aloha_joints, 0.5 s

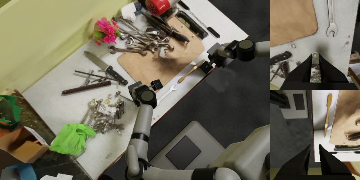R joints -40 88 -57 -135 -7 38 -59, 332 -279 123, 0 0 -100, 100 -2 0, 24. L joints -48 30 -68 -94 -25 37 -70, 454 78 44, 0 0 -100, -96 28 0, 20. Camera 240 294 1238, 21 -19 -96, -67 -74 0
[-0.836, 0.530, -1.183, -1.646, -0.442, 0.650, -1.229, 0.22, -0.693, 1.536, -1.002, -2.360, -0.116, 0.656, -1.034, 0.27]

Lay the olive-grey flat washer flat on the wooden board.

[-0.822, 0.098, -1.087, -1.200, -0.568, 0.589, -1.297, 0.17, -0.693, 1.536, -1.001, -2.360, -0.116, 0.656, -1.034, 0.28]
